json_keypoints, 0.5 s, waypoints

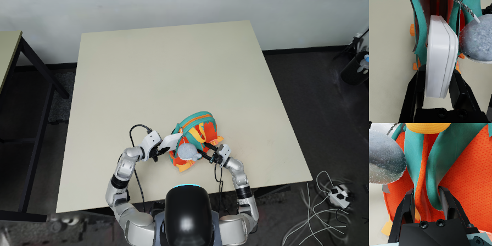R 326 -68 145, 55 83 0, 83 -55 -1, 33. L 320 82 182, 46 -72 -53, -83 -55 3, 29. Camera 6 5 1004, 45 0 -89, -1 -100 0
{"right": {"points": [259.8, -168.3, 145.3, 304.2, -53.7, 145.1, 348.2, -83.0, 144.4]}, "left": {"points": [265.5, 167.8, 245.5, 299.9, 68.2, 183.1, 340.5, 95.2, 181.6]}}

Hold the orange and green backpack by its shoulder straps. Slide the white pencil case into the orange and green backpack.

{"right": {"points": [259.8, -168.3, 145.3, 317.9, -62.8, 144.9, 334.6, -73.9, 144.7]}, "left": {"points": [281.1, 141.7, 219.3, 307.1, 41.9, 150.6, 358.9, 75.5, 149.1]}}
